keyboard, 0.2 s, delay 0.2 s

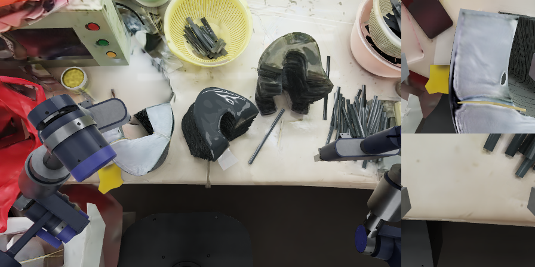R 423 757 119, 1 100 -1, 100 -1 4, 90. L -239 603 169, -17 96 20, 90 7 42, 89. Camera 845, 1 97 25, 100 -2 0

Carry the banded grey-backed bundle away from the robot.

R> x1 L> d2
